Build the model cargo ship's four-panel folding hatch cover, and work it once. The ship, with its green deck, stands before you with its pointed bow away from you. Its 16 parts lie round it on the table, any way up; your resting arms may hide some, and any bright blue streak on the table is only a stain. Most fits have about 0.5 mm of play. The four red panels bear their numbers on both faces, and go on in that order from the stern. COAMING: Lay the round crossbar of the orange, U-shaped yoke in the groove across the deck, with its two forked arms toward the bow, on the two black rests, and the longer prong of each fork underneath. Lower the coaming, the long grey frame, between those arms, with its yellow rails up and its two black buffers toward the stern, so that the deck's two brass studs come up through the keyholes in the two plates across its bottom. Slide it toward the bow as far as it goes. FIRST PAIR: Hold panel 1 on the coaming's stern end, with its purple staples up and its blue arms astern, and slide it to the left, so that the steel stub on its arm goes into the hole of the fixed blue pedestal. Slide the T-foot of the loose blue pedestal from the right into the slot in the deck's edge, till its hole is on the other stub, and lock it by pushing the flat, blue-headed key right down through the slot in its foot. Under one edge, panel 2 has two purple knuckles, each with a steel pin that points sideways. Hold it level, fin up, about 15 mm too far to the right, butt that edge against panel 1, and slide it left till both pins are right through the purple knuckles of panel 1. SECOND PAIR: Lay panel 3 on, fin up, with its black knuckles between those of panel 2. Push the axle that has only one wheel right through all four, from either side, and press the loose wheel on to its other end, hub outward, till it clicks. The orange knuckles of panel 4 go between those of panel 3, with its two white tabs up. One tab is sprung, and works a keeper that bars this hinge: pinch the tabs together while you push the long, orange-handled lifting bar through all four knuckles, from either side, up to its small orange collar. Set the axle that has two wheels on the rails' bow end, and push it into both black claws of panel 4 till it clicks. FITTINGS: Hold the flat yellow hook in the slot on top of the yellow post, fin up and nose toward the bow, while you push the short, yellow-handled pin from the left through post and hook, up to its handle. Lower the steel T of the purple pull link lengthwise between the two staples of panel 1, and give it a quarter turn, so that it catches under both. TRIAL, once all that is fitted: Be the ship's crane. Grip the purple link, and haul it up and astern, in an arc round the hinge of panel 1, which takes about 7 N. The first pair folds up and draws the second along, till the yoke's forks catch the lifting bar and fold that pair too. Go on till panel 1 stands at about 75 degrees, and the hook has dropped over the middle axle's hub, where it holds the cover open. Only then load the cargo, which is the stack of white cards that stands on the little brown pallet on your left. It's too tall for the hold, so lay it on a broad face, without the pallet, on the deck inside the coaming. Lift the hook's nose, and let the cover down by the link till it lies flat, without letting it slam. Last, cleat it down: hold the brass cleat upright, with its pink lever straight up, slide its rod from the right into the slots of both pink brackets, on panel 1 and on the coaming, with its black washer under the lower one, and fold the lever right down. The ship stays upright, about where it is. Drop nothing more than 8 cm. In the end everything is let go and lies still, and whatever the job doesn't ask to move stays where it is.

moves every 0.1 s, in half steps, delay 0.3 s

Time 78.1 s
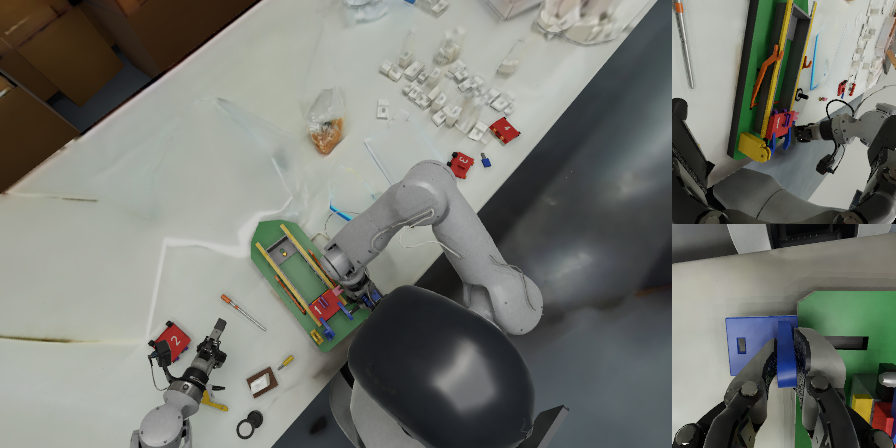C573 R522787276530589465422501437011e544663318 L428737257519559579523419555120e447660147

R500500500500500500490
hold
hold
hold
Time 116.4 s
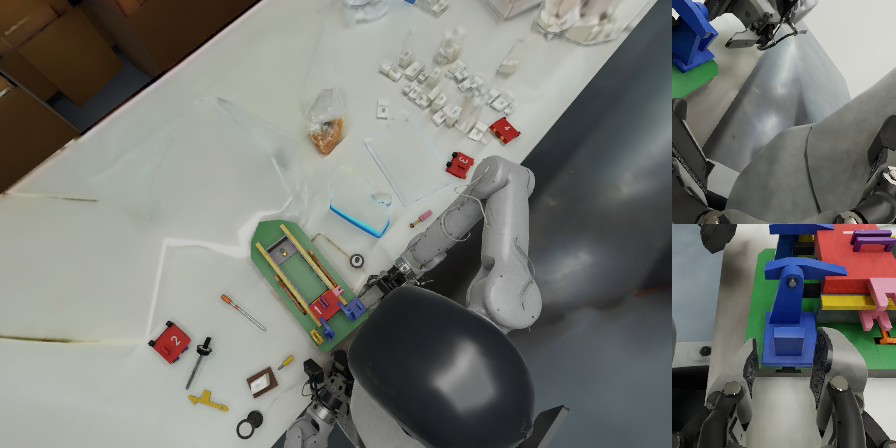C573 R519784274425528440438500578040e600696339 L519763238553502585553422468120e476719121

R512494511
R503498506
hold
hold
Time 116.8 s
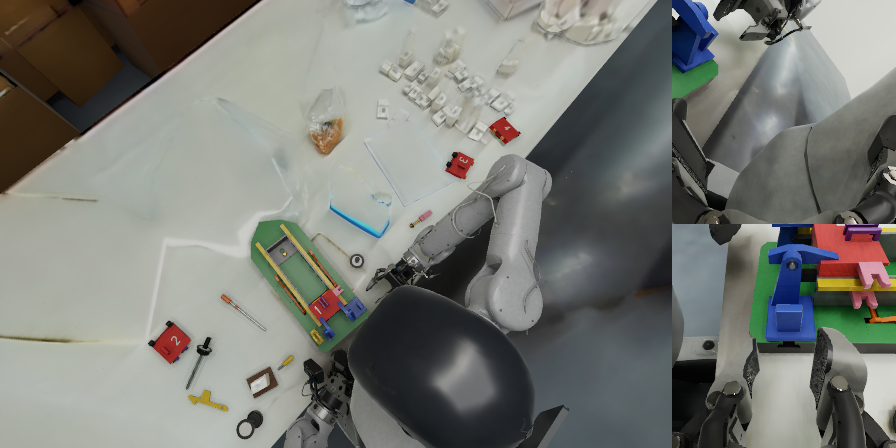C573 R525782278424528441438500579040e607693337 L519763238553502585553422468120e476719121

hold
R503488514496502499540 L479498500494496503460
R507476531491506498540 L456496501489494503460
R510456563484514496540 L418494501479490508460
R512440584477520495540 L388494501471486514460
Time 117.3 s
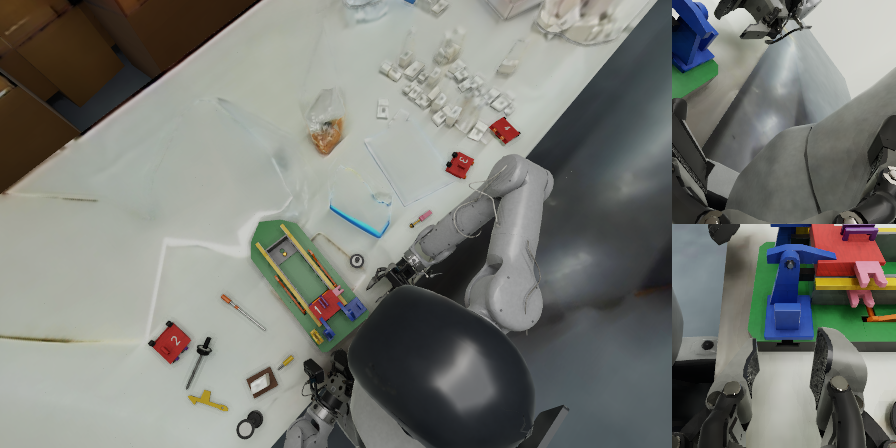C573 R525781279424528441438500579047e609692337 L518763239553503585554421469114e475717121

R510426604476524497536 L371494499467486516460
R512420611474524495521 L367496497464486516471
R515422611476524494507 L363500499464486519487
R519428604478520491500 L361500501465486517500
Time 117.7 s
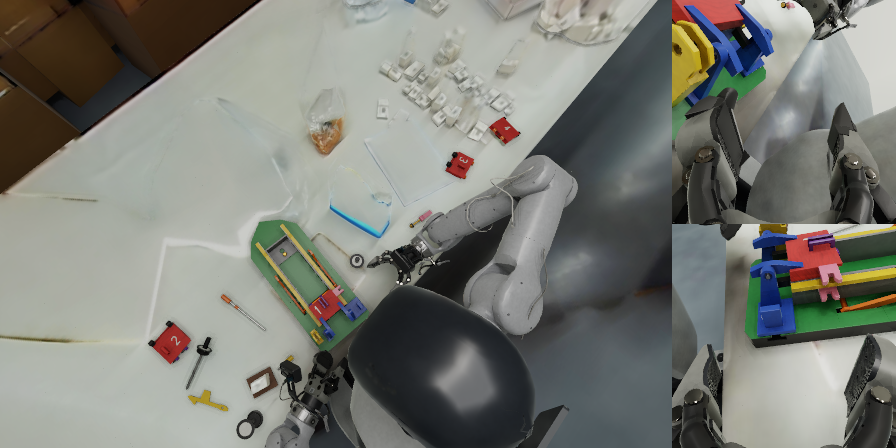C573 R529772290420522444446515583106e617686333 L500762240544520588560421488055e464703123

R518442584483516492500 L360506499465484517500e456386568
R514454570487514494500 L356508501464482519500e468402568
R511470548490510496500 L361514498463484517500
R509480532494506497500 L360510499464484516500
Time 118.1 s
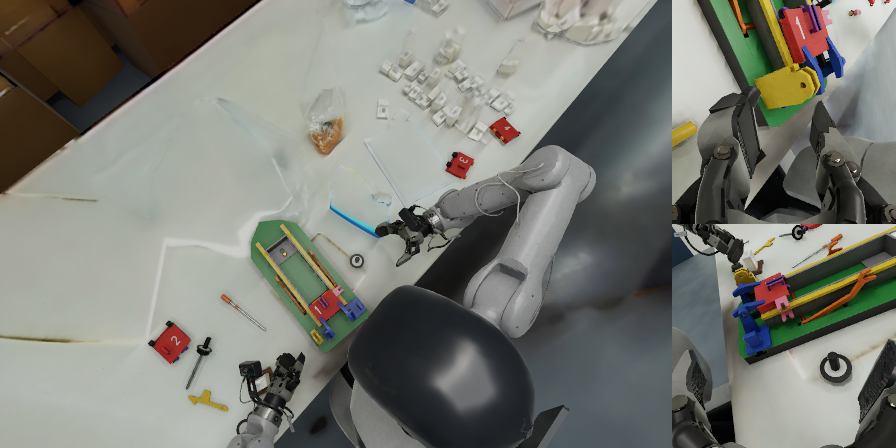C573 R531756310413515454461534585119e616672331 L471763241530546584567428516035e452680132

R505490515 L357510502464484516500
R502496507 L359512503464484516500
L360516502465484514500
L360520502465484514500
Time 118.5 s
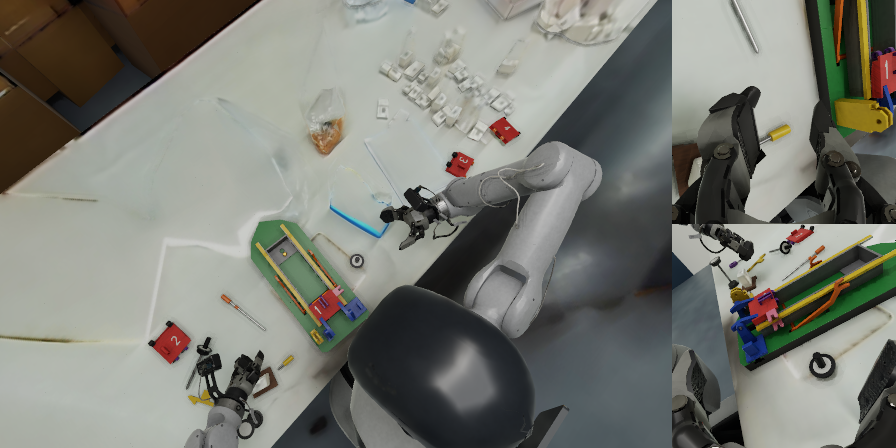C573 R533750319410514458467541585119e614665330 L442767241513570571570443543035e447665143

L360522502464484516500
L361524503464482516500
L364528503465484514500
L368532502465484514500
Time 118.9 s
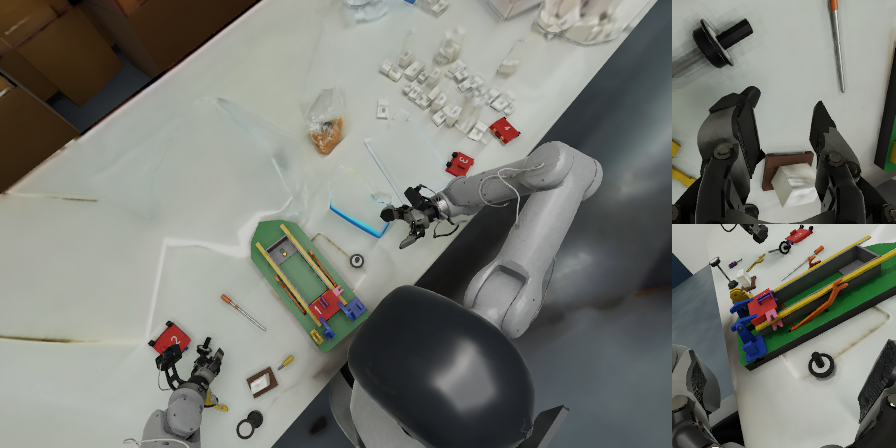C573 R534750319410514458467541585119e614665329 L412771241497586551568464564035e442661160

L388530501471486514500
L408528503476490511500
L436522501483492506500
L458514502489494503500
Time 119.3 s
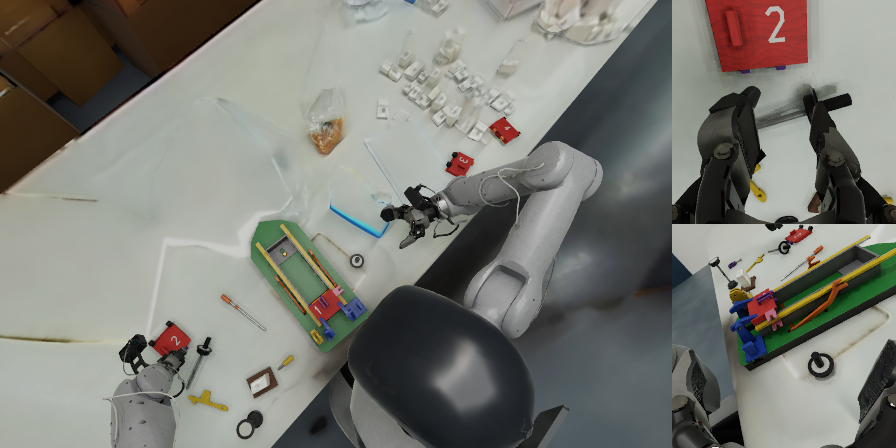C573 R534750319410514459467541585119e614665329 L385777241483595527562489578035e438664180

L480508501494498500500
L493504502
hold
hold
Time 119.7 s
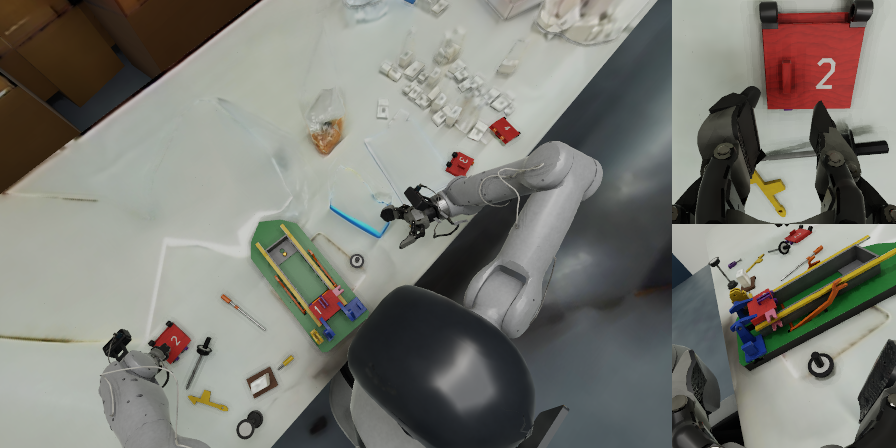C573 R534750319410514459467541585119e614665329 L372781241478596516558500582035e437672191

hold
L500518506
L498534509500500503500
L496544507
L495542506
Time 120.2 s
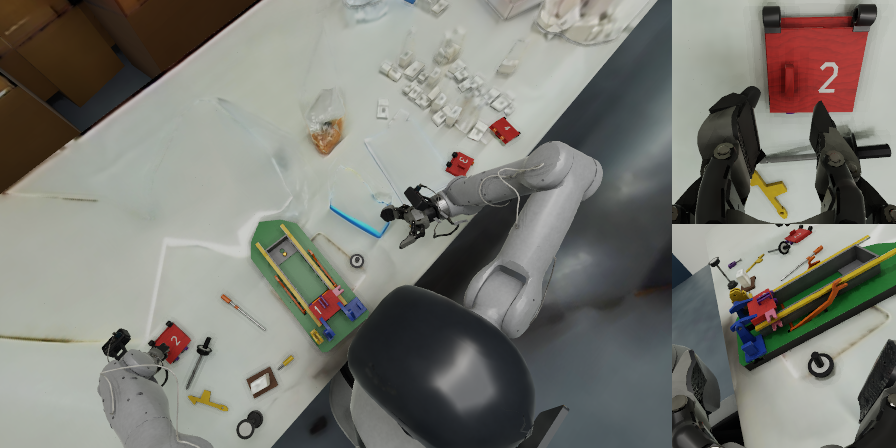C573 R534750319410514459467541585119e614665329 L372782241478596515558500582035e436674192

L495536506
L495532506
L497518503
L500506500
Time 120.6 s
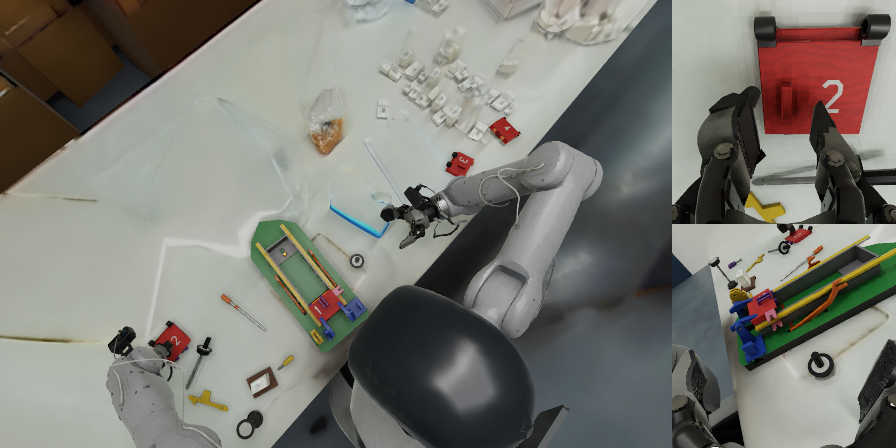C573 R534750319410514459467541585119e614665329 L371789242477596515558501582035e436679195

hold
hold
L497500500500500500465
L497500500500500500465
